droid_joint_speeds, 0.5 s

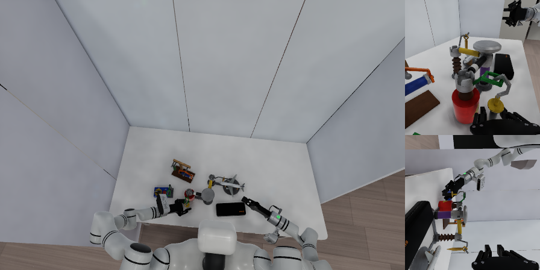R joints -8 97 -107 -49 -30 -86 -48, 262 -171 199, 53 85 2, 1 -2 100, 19. L joints -23 -83 171 61 164 -39 -204, 258 120 38, 27 -79 -56, -95 -32 0, 34. Camera 27 21 1349, 46 1 -89, 1 -100 -1

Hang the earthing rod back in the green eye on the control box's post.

[0.00, 0.00, 0.00, 0.00, 0.00, 0.00, 0.00, 0.71, 0.00, 0.00, 0.00, 0.00, 0.00, 0.00, 0.00, 0.54]
